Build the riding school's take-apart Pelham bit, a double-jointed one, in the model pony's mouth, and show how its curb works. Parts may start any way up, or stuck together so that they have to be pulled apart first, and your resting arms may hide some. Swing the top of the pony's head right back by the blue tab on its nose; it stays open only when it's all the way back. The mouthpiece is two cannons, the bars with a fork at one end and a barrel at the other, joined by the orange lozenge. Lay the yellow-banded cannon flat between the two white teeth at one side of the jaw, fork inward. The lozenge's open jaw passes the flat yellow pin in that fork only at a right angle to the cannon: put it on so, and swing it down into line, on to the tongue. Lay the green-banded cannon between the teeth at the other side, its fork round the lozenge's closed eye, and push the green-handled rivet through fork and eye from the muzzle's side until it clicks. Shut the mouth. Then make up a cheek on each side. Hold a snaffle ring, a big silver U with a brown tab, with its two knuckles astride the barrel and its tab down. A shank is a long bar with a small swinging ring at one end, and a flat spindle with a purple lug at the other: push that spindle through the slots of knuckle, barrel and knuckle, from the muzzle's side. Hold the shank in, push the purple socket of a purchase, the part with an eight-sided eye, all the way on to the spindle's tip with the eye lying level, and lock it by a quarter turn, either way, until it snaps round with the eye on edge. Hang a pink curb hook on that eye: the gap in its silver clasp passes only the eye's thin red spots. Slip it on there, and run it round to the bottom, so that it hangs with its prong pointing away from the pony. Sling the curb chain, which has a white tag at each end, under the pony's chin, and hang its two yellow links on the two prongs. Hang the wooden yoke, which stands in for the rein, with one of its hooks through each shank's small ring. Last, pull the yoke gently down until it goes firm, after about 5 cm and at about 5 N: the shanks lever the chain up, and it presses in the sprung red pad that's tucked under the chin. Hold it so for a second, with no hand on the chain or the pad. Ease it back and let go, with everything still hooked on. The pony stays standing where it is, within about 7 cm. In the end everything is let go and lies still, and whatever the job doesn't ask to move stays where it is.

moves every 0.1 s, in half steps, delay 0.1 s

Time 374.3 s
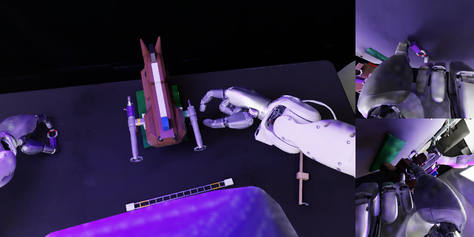C564 R519669334419557487516500401025e610610265 L410697329524597506457505590064e398594245

L502502500500500500494
hold
hold
hold
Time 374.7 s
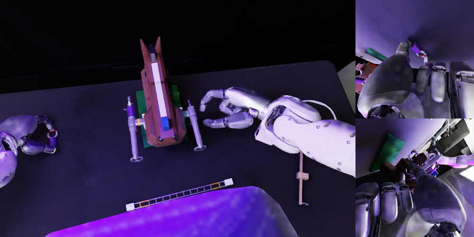C564 R519669334419557487516500401025e610610265 L410697329524597506457505590058e398595245

hold
L500500500500500500485
L500502500500500500485
L500502500500500500490
L500500500500500500490
L500500500500500500490
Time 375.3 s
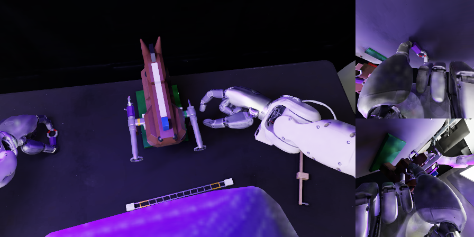C564 R519669334419557487516500401025e610610265 L410697329524597506457505590055e398594244

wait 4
L500482500
L500466500
L498460502
L498460500
L498476500
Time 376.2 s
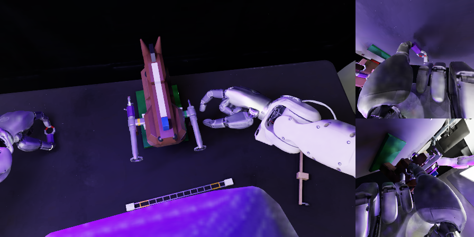C564 R519669334419557487516500401025e610610265 L410691329524597506457505590055e396591243

L498494500
hold
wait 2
L500454502
L500410502
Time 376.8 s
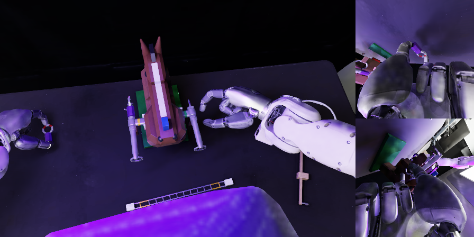C564 R519669334419557487516500401025e610610265 L410689329524597506457505590055e395589242

L497440503
L498486500
hold
hold
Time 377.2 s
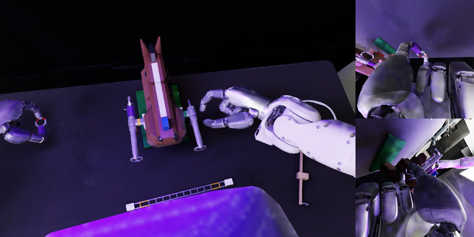C564 R519669334419557487516500401025e610610265 L410677329524597506457505590055e392583237

hold
L512498501498502498490e503496505
L544492497496504491490e509484514
L577482492493506484490e517466524
L591472485489508483490e524448530
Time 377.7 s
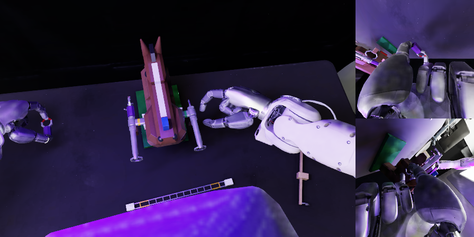C564 R519669334419557487516500401025e610610265 L417676328529596503459510591055e394580239

L588468474485506484490e531436529
L569466466485500486490e534428524
L545466463486494491490e535426516
L522468466487490495490e533432509
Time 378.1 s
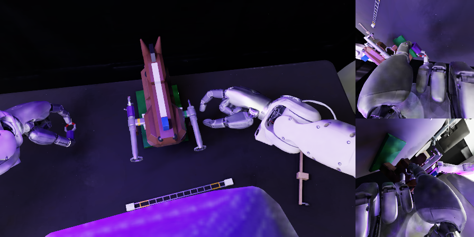C564 R519669334419557487516500401025e610610265 L433670321540591492462525589055e400567244

L508474473490492498490e528446504
L501484484496494499490e516468499
L499492496e506488499
hold
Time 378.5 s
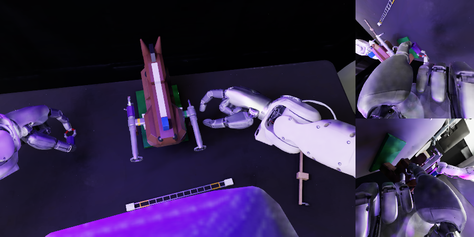C564 R519669334419557487516500401025e610610265 L435665316542590489458531585055e405557245

hold
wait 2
L527484506498500498490e509490504
L594446512497498495490e532464511
L660412498493496496490e559436511
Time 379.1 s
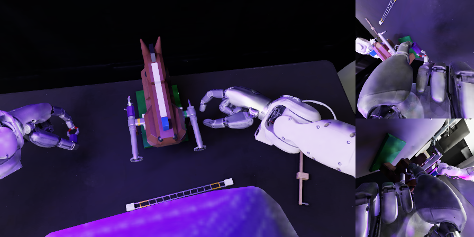C564 R519669334419557487516500401025e610610265 L437664317543590488457531585055e406556246

L687406459485498503490e578418507
L670424416477500511490e587418496
L622452400476502517490e578432490
L565478426485502513490e551460491
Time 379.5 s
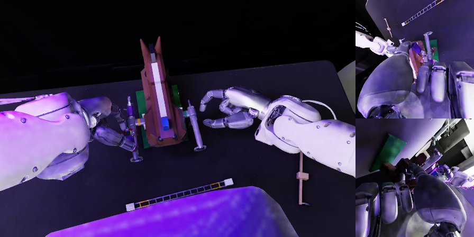C564 R519669334419557487516500401025e610610265 L477645305540589477454541578055e423540246

L523494470495502505490e519486496
L503500495
hold
hold
